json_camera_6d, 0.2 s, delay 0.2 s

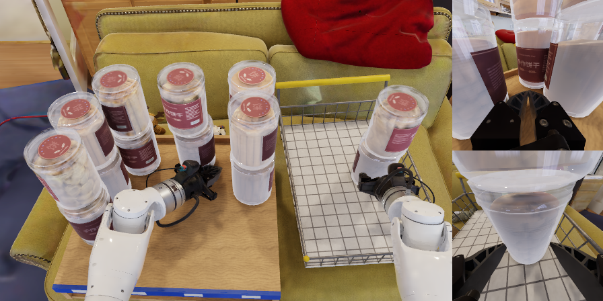R 428 77 1036, 11 -31 94, 99 5 -10, 82. L -25 57 1036, 67 -31 67, 71 51 -48, 0. Camera 966, -4 -65 -76
{"right": {"position": [0.428, 0.077, 1.036], "rotation": [0.020, -0.950, -0.313, 0.994, 0.053, -0.097], "gripper": 0.082}, "left": {"position": [-0.025, 0.057, 1.036], "rotation": [0.198, -0.801, -0.565, 0.712, 0.513, -0.479], "gripper": 0.000}}

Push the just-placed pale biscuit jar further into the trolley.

{"right": {"position": [0.440, 0.040, 1.062], "rotation": [0.017, -0.949, -0.316, 0.993, 0.052, -0.102], "gripper": 0.080}, "left": {"position": [-0.019, 0.050, 1.043], "rotation": [0.196, -0.807, -0.557, 0.717, 0.506, -0.479], "gripper": 0.000}}
